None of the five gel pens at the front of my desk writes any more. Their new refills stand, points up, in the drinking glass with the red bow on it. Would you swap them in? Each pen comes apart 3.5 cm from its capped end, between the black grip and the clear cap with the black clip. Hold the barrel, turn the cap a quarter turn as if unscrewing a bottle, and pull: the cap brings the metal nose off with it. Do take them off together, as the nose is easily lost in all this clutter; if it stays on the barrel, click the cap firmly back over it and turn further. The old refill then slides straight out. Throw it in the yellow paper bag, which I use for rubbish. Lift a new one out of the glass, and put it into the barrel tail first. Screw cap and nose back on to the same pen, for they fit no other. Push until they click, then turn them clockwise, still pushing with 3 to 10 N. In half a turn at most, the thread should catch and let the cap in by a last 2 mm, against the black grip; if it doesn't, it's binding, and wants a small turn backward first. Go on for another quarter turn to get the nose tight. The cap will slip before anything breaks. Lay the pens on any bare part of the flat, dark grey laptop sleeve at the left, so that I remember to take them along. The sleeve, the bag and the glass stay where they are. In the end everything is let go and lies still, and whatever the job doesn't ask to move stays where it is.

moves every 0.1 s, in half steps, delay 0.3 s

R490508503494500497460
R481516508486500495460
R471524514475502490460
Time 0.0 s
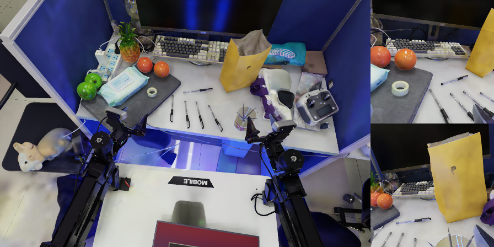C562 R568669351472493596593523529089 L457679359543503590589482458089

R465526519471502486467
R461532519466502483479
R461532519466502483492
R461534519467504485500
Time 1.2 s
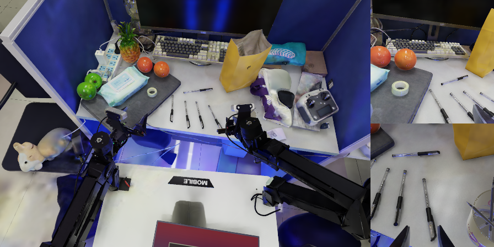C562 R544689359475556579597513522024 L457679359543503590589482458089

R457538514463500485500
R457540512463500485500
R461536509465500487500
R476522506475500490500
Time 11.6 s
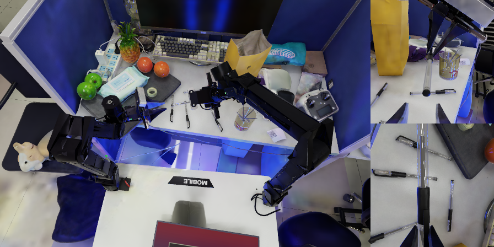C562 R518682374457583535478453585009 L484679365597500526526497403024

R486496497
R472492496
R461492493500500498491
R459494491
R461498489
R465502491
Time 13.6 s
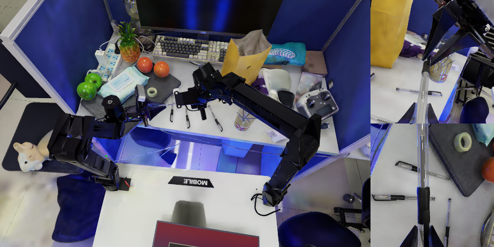C562 R506680371457583535477453585009 L484679365597500525522456413008

L498500502367498465492
L498502502367498465492
L498502500369500467492
L498502502369500467492
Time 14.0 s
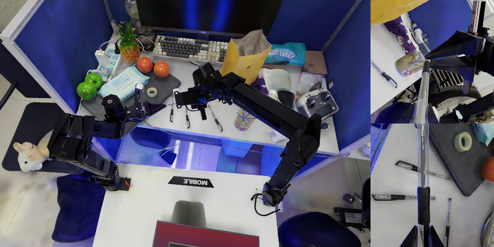C562 R506680371458584535477453585009 L484678364597500525507404472008

L498502502367500467492
L500502502365498465492
L498504502410498477492
L500504500457498490492
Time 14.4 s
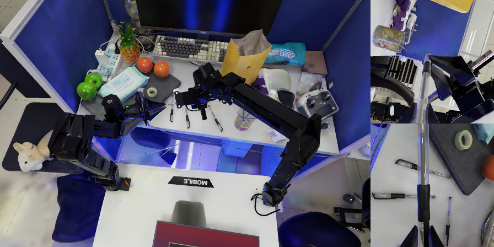C562 R506680371458584535477453585009 L484677364597500525490408538008

R521500506 L500504500486500497492
R543500512 L500504500492500499492
R568500516
R588500525 L496504502
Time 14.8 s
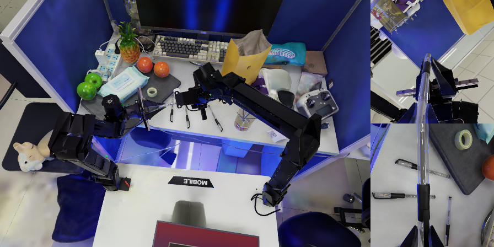C562 R506680371458584535477453585009 L484677365597500525480436575008

R561500513
R541522483
R533544459496494500491
R531546457
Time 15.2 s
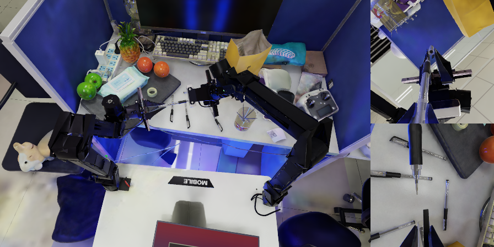C562 R519680376458583537479452585009 L484677365597500526480439576008

R525550468492498501491 L500500500535500509492
R524558472484500499491 L500500500570500518492
R520560474482500498491 L500500500580500521492
R514564481473498494491 L500498500596500524492
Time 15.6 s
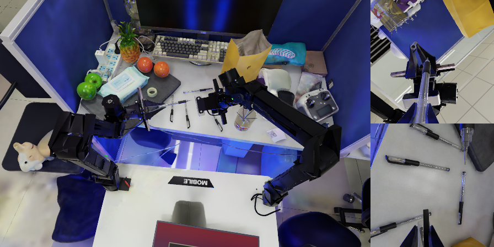C562 R526688369458585534477454586009 L484677365597500526481435573008

R509570487465498493491 L500498500615500529492
R509574489459500491491 L500496500629500533492
R507570487457500492491 L500496500633500533492
R505566488459500491491 L502498500629500533492
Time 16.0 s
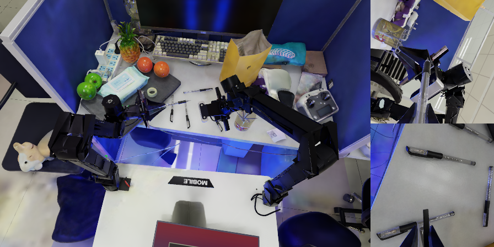C562 R530698366461589524476466591009 L484678365597500526491407535008

R505560486461498493491 L502498500619500530492
R503544486472498496491 L500498500588500523492
R499534484482500498491 L500496500574500518492
R495530486488500499491 L500496500568500516492
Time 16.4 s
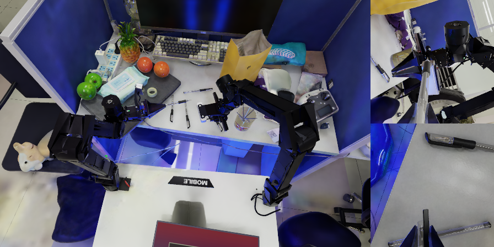C562 R531712366468595500475492597009 L484679364597500525512413453008

R493530489490500501491 L500496500561500515492
R491526489490500501491 L500496500553500514492
R491520489490500501491 L502496500543500510492
R495516488492500501491 L502496500531500507492
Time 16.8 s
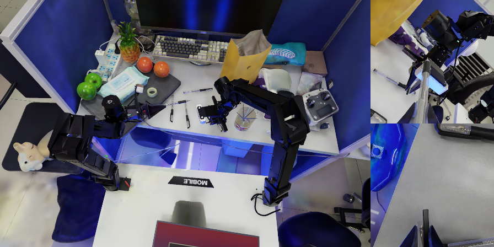C562 R531718365470595493475499597009 L484679365597500525520439423008

R493514489494500500491 L500498500545500510492
R493516489 L500498500563500515492
R493520487494500500491 L500496500576500520492
R495516486494502500491 L500496500564500517492
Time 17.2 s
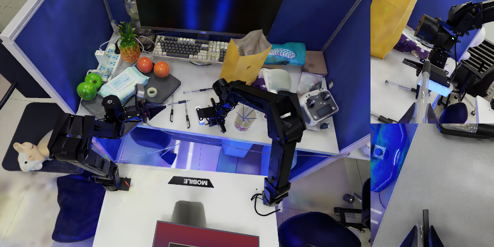C562 R531720365470595492475500597009 L484679365597500525523457413008

R495510488494502500491 L500498500537500509492
R497506488494500500491 L502498502514500503492
R499504488494500500491
R499504490
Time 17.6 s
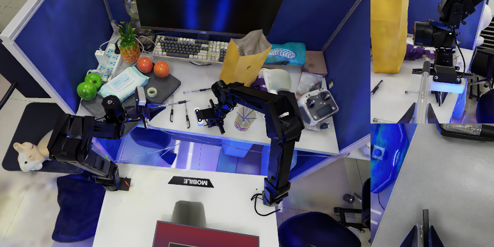C562 R530722365470595492475500597009 L484679365597500525525495403008

R499504490
R499504490
R499500492
R500500496
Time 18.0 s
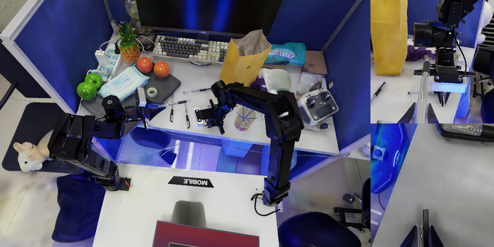C562 R530723365470595491475501597009 L484679365597500525525496403008

hold
hold
hold
hold
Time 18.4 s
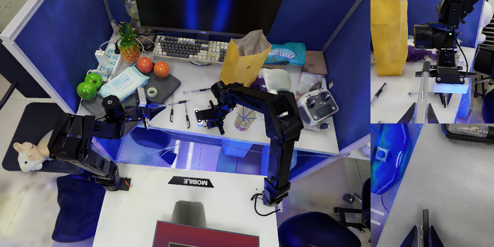C562 R530723364469595490475503597009 L484679365597500525525497403008

R500500500500500500514
R500500500500500500513
R500500500500500500510
hold
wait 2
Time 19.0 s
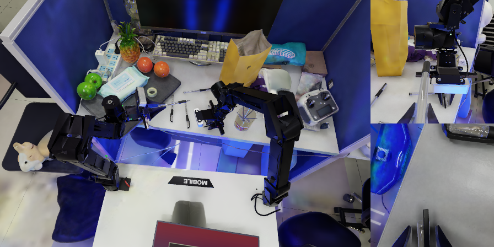C562 R530723364469595489475503597021 L484679365597500525525497403008

R506480501
R512458503504500502500
R510428505518500504500
R507410507531500509500
R501414508539500509500
R497426508541500509500
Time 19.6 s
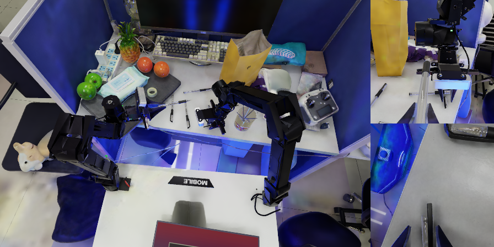C562 R531719363469595490476502597021 L484679365597500525525497403008

R491428511543500508500
R489424515543502510500
R476414526543502510500
R465408537539502509500
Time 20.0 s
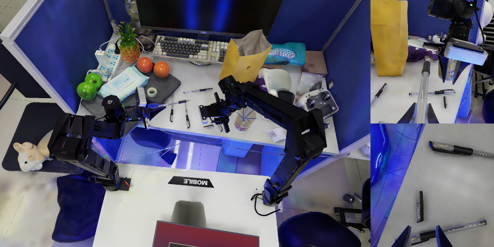C562 R530702364462592513476476594021 L484679365597500525525497403008

R446414551527502506500
R433422560516502503500
R439456537506504500500
R457484510
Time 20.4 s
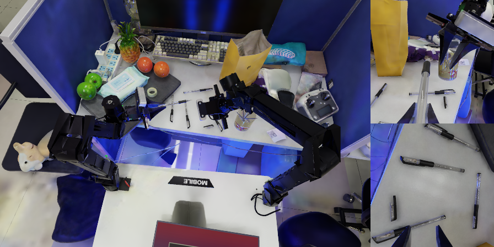C562 R523687369456584532477455586021 L484679365597500525525497403008

R470494498
R474492504
R483492507
R487492507
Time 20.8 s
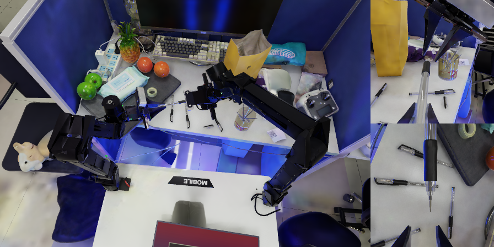C562 R513682372457584533477454586021 L484679365597500525525497403008

R486494505
R484494503
R484494503
R484492505
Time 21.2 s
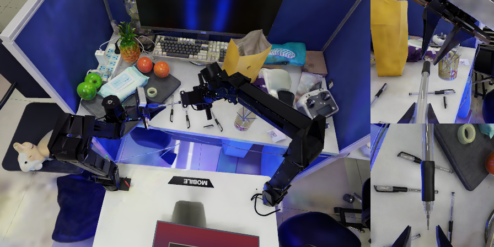C562 R510682372457584533478454586021 L484679365597500525525497403008

R487492507
R493492509
R499492510
R501492510
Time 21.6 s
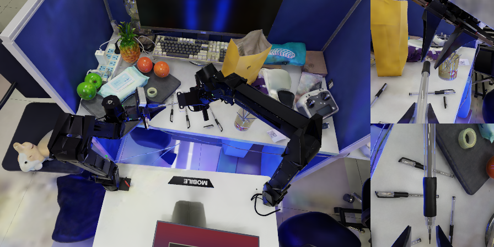C562 R507682371457584533477455586021 L484679365597500525525497403008

R501492510
R499492508
R499494506
R498496502
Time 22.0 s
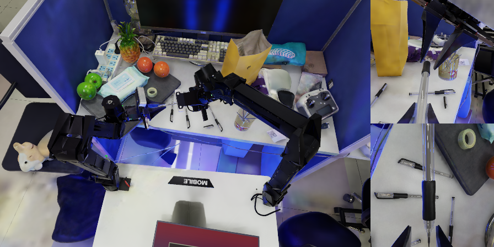C562 R507682371458584534478454586021 L484679365597500525525497403008

hold
hold
hold
R500498500500498500478
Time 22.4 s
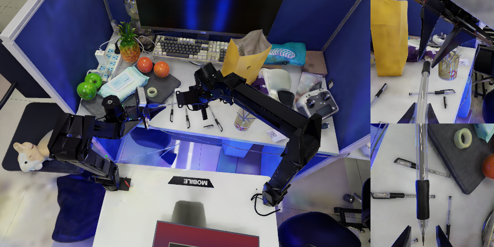C562 R507681372458583535478453586021 L484679365597500525525497403008

R500500500500498500478
R500500500500500500490
hold
hold
hold
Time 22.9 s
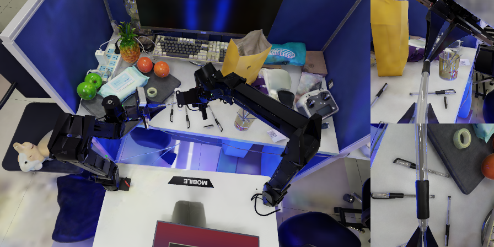C562 R507681372457583535478453585002 L484679365597500525525497403008

R520500504
R539502509
R561502515
R572500516
R569500514
R569500514
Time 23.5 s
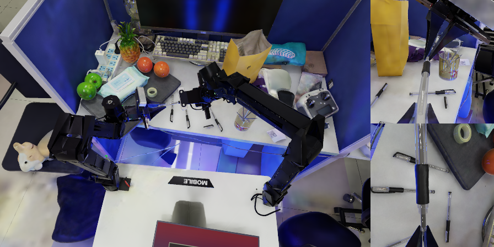C562 R511681373458583535479453586002 L484679365597500525525497403008

R569502514
R569502512
R569502510
R571502512
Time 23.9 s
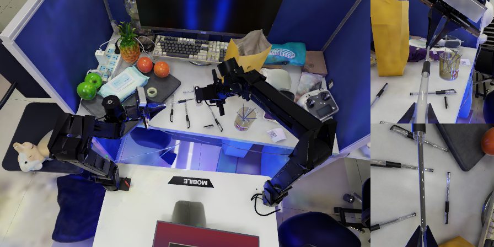C562 R525681377457583536480452586002 L484679365597500526526497403008

R569502510
R559474509511492491498
R551442510522488480498
R551420516532486473498
